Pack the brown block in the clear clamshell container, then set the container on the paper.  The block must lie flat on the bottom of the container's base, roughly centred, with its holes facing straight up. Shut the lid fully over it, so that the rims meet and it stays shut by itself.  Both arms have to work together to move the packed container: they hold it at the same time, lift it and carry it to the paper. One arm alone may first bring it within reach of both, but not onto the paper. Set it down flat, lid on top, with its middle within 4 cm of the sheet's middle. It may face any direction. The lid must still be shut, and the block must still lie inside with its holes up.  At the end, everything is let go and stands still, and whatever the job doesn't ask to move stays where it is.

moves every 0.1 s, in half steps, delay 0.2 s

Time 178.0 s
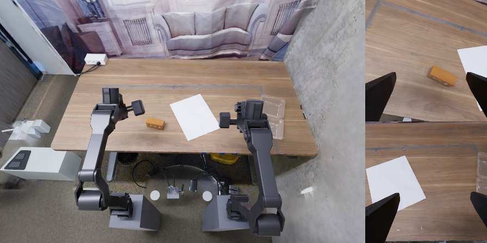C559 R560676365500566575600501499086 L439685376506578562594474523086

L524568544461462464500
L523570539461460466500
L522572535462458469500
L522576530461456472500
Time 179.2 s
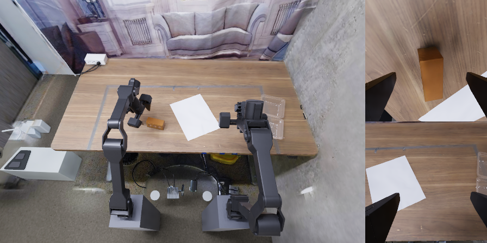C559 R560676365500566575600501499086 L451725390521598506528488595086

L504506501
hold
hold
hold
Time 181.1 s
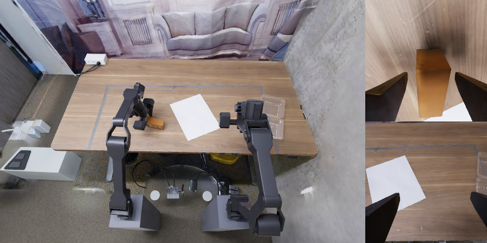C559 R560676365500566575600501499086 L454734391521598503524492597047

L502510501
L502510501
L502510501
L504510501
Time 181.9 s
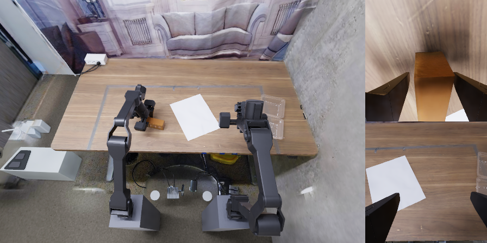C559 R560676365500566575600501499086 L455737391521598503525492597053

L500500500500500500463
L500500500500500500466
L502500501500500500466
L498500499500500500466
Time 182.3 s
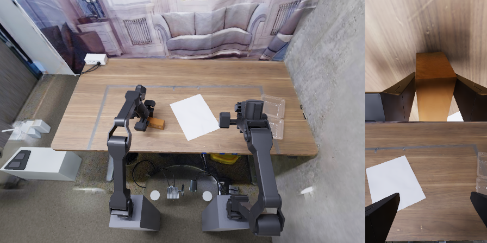C559 R560676365500566575600501499086 L455737391521598503524492597035

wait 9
L509470497511502497490
L515440492520502496490
L527444490532502494490
L531464489537504491490
L533478488539506490490
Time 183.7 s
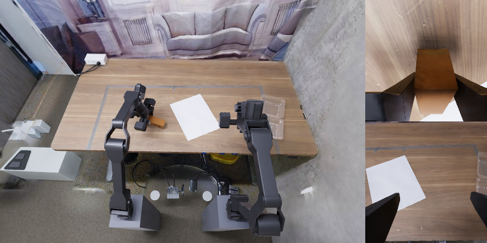C559 R560676365500566575600501499086 L458729390524596515525479595034

L533476488539506490490
L533476488539504490490
L533476488537506489490
L533474490537506489490
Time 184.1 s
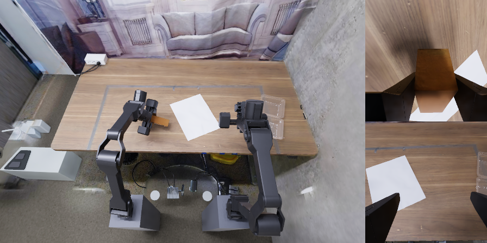C559 R560676365500566575600501499086 L464725387531587539526453584034

L533474488538506487490
L532476487538506487490
L533476488538508487490
L532474487538508487490
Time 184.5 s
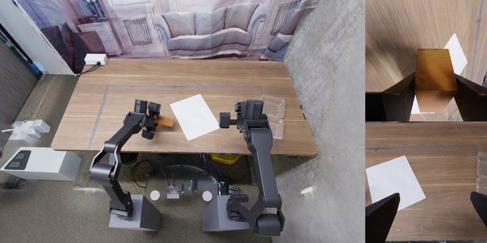C559 R560676365500566575600501499086 L471720385540571558524431568034

L532474485538508487490
L532472485539508485490
L532474485537510485490
L532476485534510486490
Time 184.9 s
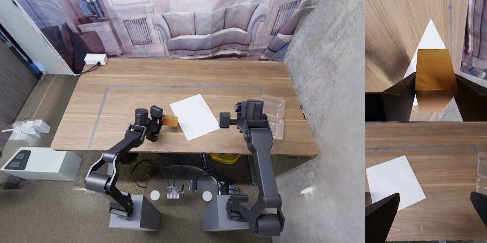C559 R560676365500566575600501499086 L477715382549550572520414546034

L532474485536510487490
L533474483537510485490
L532476485537510485490
L530474485535510484490
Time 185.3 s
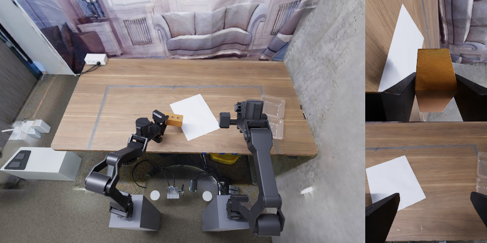C559 R560676365500566575600501499086 L484710379558525577513403522034

L530474485535510484490
L518486489522508490490
L505496497508502496490
hold
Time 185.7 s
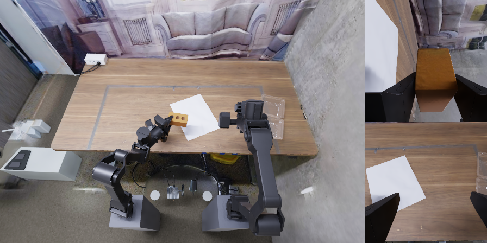C559 R560676365500566575600501499086 L490705377565501576503400499034

hold
hold
hold
R488504504498494499500
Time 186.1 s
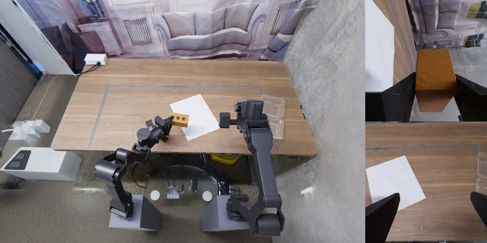C559 R560676365500566575600501499086 L489706377565502576504400500034

R456512517491474495500
R412526530484450491500
R374540532481428487500
R350550529479416487500
R337554516480410489500
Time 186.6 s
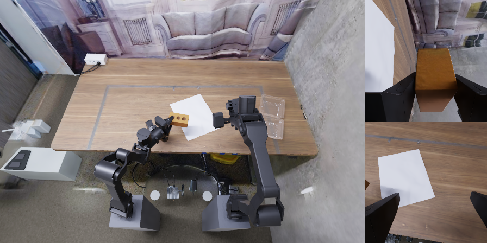C559 R549680369486571569598498521086 L489706377565502576504400500034

R337554501484410492500
R354552488489420496500
R384542483492438498500
R428526487494462500500
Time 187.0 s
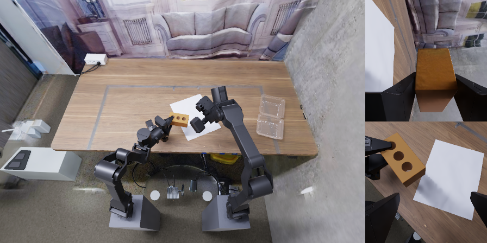C559 R517691371456580541567499574086 L489706377565502576504400500034

R471510493497484501500
R496502499
hold
hold
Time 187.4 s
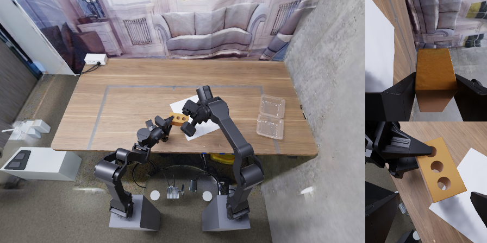C559 R504695369448581526548502588086 L489706377565502576504400500034

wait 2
R499500502500490494500 L504500495501502496490
R501498504502478488500 L506500489501504490490
R504496506502472486495 L509500486502504488490
R504498506502472488495 L506500487502504488490
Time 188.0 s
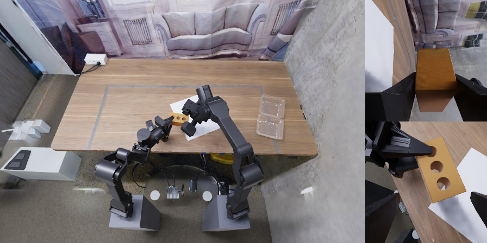C559 R504695369450583523542500591086 L490706376565500576501400499034

R504498506502472488500 L506500487502504488490
R504498506502472488500 L506500489502504488490
R499506504500484494491 L504502493502502492490
R494514504501494498491 L503502497
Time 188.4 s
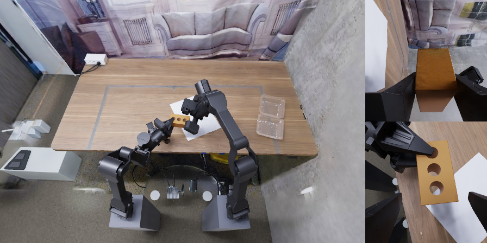C559 R505695370452586515525497597080 L491705374566494574493400498034

R492518506
R492516504
R493512502
R495512503
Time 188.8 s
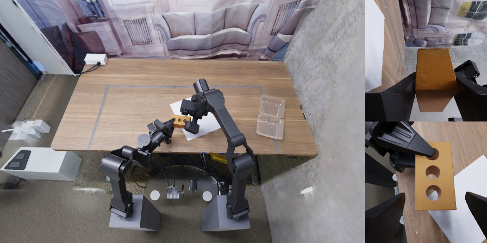C559 R504697370453587513520496598071 L492705373567491574490401497034

R495510503
R497510503498500499493
R495510503498500499493
R495508503
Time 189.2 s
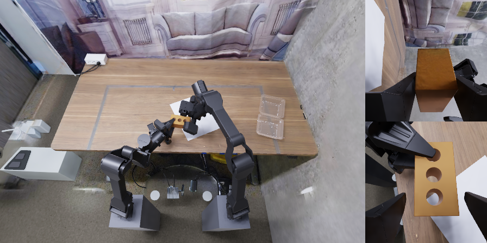C559 R503699371453587513520496598069 L492705373567491574490401497034

R496510501
R497510501
R497510501
R497510503
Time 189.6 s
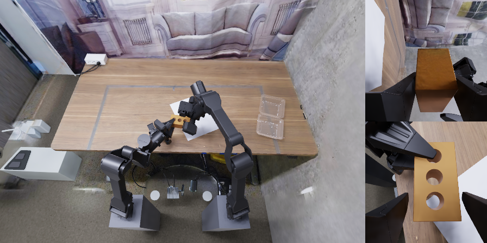C559 R502701371453587512520497598064 L492705373567491574490400497034

R497508503
R495508503
R495510503
R497510503
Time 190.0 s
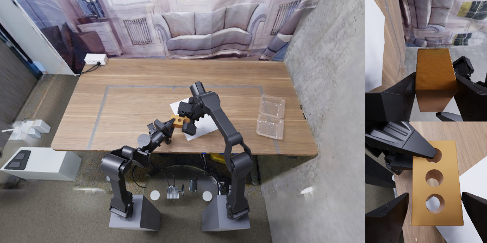C559 R501702371453587512520497598064 L492706373567491574491400497034

R497508501
R500504500500502500460
R500502500500502500460
R502500501500500500460
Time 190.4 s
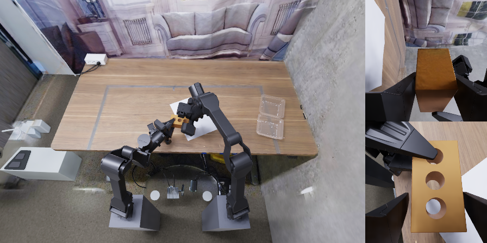C559 R500704371453587512520497598051 L492706373567492574491400497034

R501500503500500500460
R501500503500500500460
R501500503500500500460
L500498500500500500540
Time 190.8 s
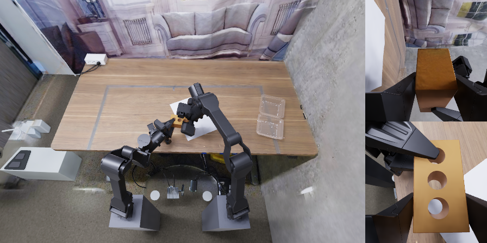C559 R500704371453587512520497598049 L492706373567492574491400497034

L498500499500500500540
L500498500500500500540
L500502500500500500529
L500498500500500500509
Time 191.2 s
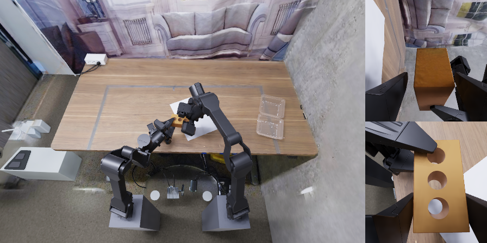C559 R501704372453587513520497598049 L492706373567492574491400497078

L500498500500500500505
hold
hold
hold
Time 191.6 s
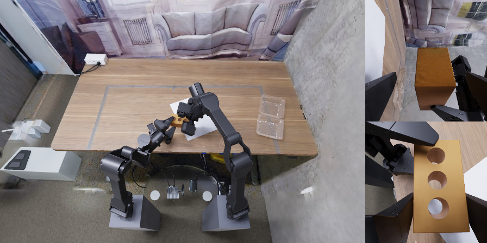C559 R501704372453587513520497598049 L492705373567492574491400497085

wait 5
R508502507500504500490
R536508526500518500490
R572516549500534500490
R614524569500550500490
R651528579499562502490
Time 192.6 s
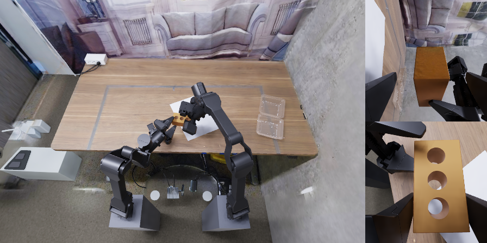C559 R505705375454587516528497596049 L492705373567492574491400497085

R683536577499572502490
R710538567499580502490
R729538548501586504490
R739536524503588505490
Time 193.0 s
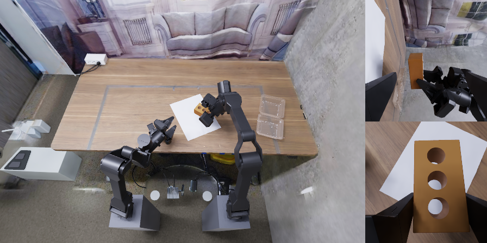C559 R542712392468587537572497569049 L492705373567492574491400497085

R740536499503588505490
R733534476504584506490
R712532456504578506490
R685528443505568504490
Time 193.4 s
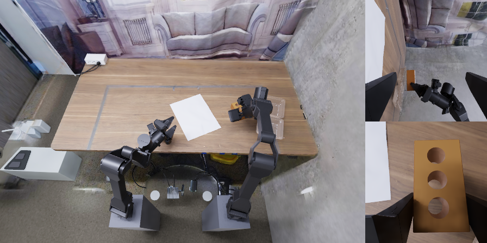C559 R590718393494585552599498515049 L492705373567492574491400497085

R648520441505556504490
R607518449503542503490
R561512469501526503490
R523504487502510501490
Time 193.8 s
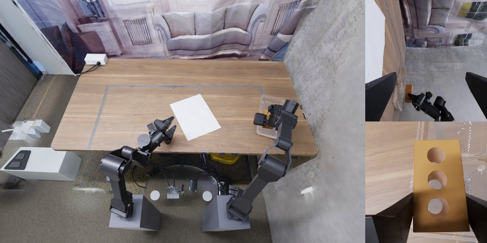C559 R622723382514584553597501474049 L492705373567492574491400497085

R505502497
hold
hold
hold
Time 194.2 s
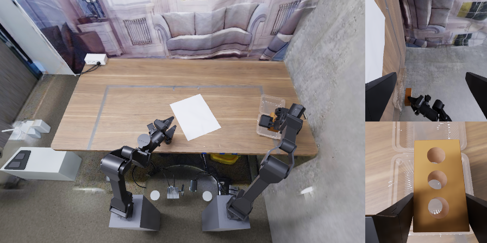C559 R625723381516583553595501470049 L492705373567492574491400497085

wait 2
R503512499 L500500500500500500460
R505524497 L500500500500500500460
R507530498 L500500500500500500460
R509530497499500497490 L500500500500500500460
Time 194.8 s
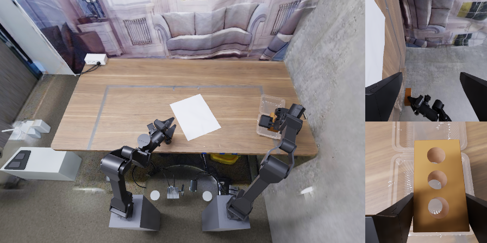C559 R625725381516583553595501470049 L492705373567492574491400497049

R509528497 L499500502500500500473
R508530496 L499500502500500500488
R504520499
R502520501
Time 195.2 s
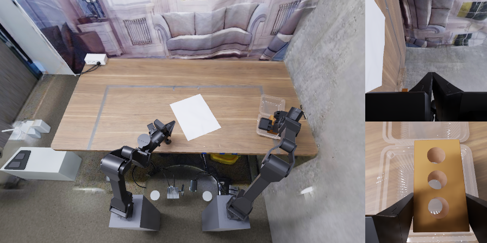C559 R626730380516583553595500470049 L492705373567492574491400497000

R502524501
R500520500
R500518500
R500518500
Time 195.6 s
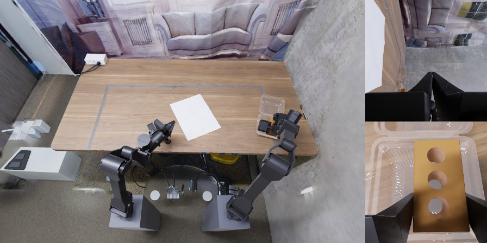C559 R627735380517583553595500470049 L492705373567492574491400497000

R502518501
R500514500
R490512497500498500490
R484510492
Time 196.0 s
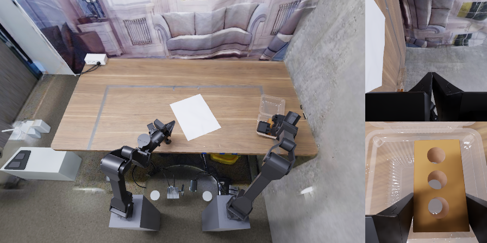C559 R627738380517583553595500470049 L492705373567492574491400497000

R476506490500494500490
R473504487499494502490
R471504484497494501490
R473506487
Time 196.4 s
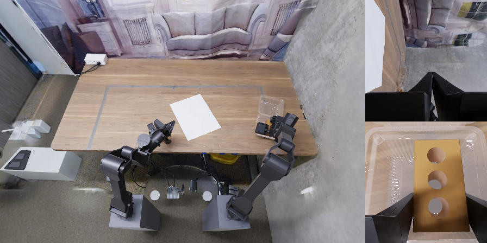C559 R623739379515583554596500473049 L492705373567492574491400497000

R473504487500496500490
R471506486500494500490
R471504486500494500490
R475504487
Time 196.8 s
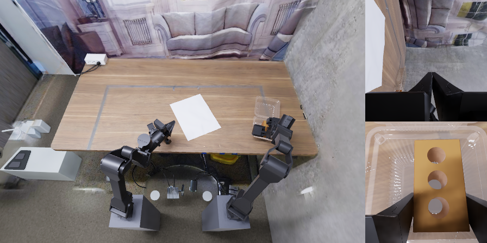C559 R618739376514583554597500475049 L492705373567492574491400497000

R473504487497496501490
R473504485497494501490
R471504486498494499490
R473504487500494500490
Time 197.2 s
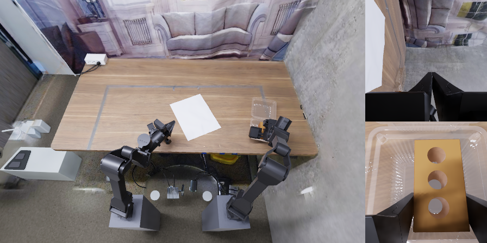C559 R614739374512583554598500478049 L492705373567492574491400497000

R473504487
R473504485499494502490
R470506484497494501490
R473504487498494499490
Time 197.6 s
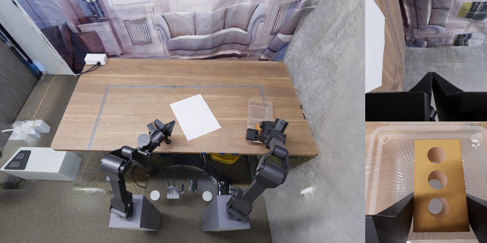C559 R609739372510583555598500482049 L492705373567492574491400497000

R473504487498494499490
R471506486499494502490
R471506484499494502490
R473504487500494500490
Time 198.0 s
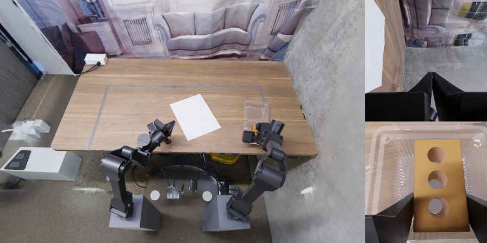C559 R603739369508583555599500486049 L492705373567492574491400497000

R473504485498494499490
R473504487498494499490
R471506484497494501490
R473504485497494501490
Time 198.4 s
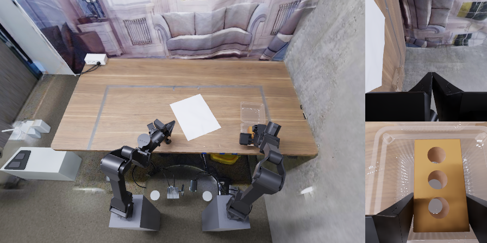C559 R598739367506583556600500490049 L492705373567492574491400497000

R484504491
R486504491500496500490
R482504490500496500490
R480504489497494501490
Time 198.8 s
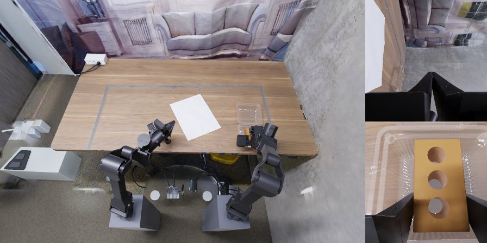C559 R594739365504583556600500493049 L492705373567492574491400497000

R480504489
R482504490500496500490
R484506491
R487506494498496499490
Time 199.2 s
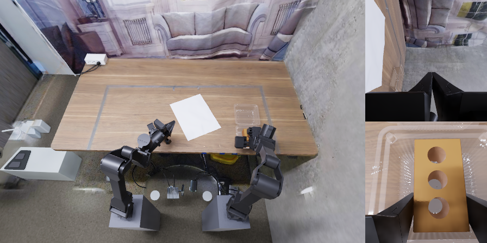C559 R590739363502583556600500497049 L492705373567492574491400497000

R489504494
R490504492
R489506490497498501490
R490504492
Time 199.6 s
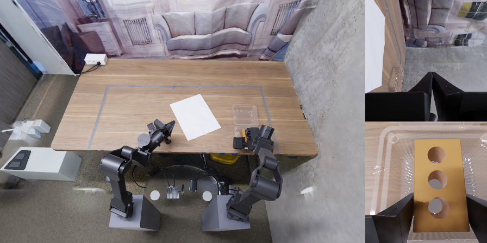C559 R588739363501583556600500498049 L492705373567492574491400497000

R489504494499496502490
R490506492
R490504492
R489504494498496499490
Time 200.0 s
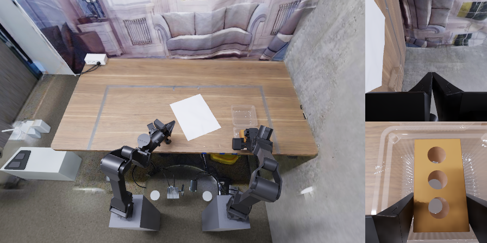C559 R587739362500583556600500499049 L492705373567492574491400497000

R490504492
R488504492
R488504492
R490506492497498501490
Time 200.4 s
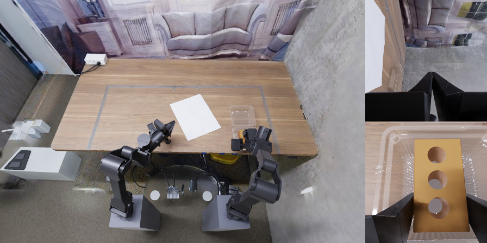C559 R585739361499583556600500501049 L492705373567492574491400497000

R494504494
R497504497
R497504495
R497504497
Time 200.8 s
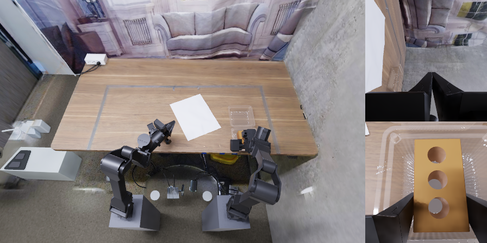C559 R584739360499583556600500502049 L492705373567492574491400497000

R499504497
R499504497
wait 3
L502502501
L510504508503500505500
L518506516506502513500
L530508525511504518500
L539512530513504523500
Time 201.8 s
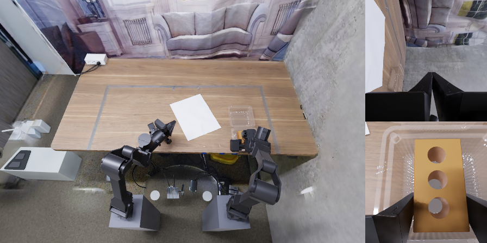C559 R584739360499583556600500502049 L493706374567492574493400496000

R499502497 L548516533516504528500
L553518538518504533500
R499504497 L560522541522506537500
L568522541524508537500
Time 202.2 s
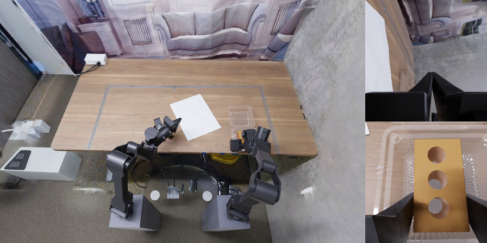C559 R584739360499583556600500502049 L502710381571498570513402485000

L573526541525510540500
L576526538528512543500
R499502497 L582528533530514543500
L583528529531516542500
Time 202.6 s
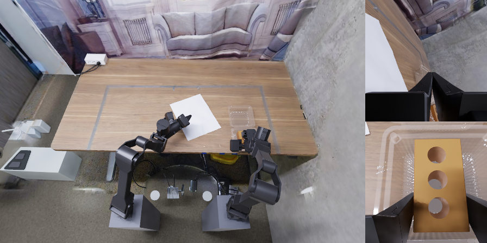C559 R584739360499583556600500502049 L516716389576507565537413466000

L585530524531516542500
L582530520533516540500
L579528515533518540500
L577526510532520538500
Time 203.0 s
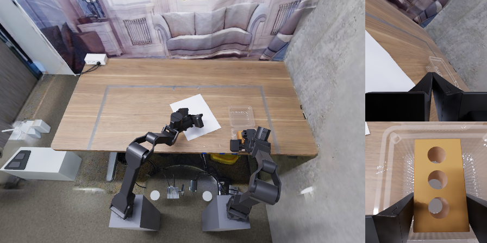C559 R584739360499583556600500502049 L531721394580515558551433446000

L571524507531520533500
L567524501528518530500
L560524497527518528500
L552522494524516525500
